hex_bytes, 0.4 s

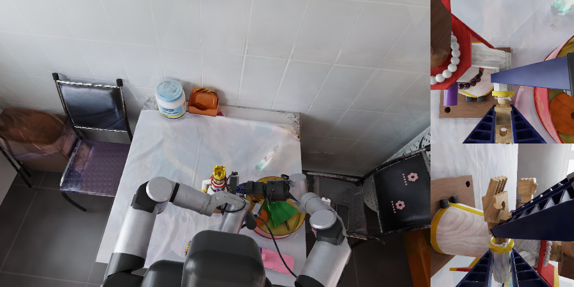R 99 1120 400, -92 40 7, -40 -92 3, 22. L 95 1115 366, 4 84 54, 100 1 -8, 17. Camera 1264, 2 87 49, 100 -2 0

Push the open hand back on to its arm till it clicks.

8077FF7FC7FF807817A7A8008088077FC7E97FEB09
